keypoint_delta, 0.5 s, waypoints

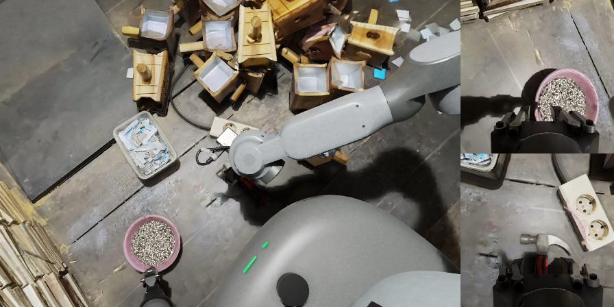R 17 941 176, -10 99 9, 65 0 76, 59. L -197 928 -100, -24 92 29, -20 -34 92, 33. Camera 1012, 0 97 23, 100 0 0

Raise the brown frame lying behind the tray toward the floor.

R459399558466488496435489527 L501400512500497506501501498
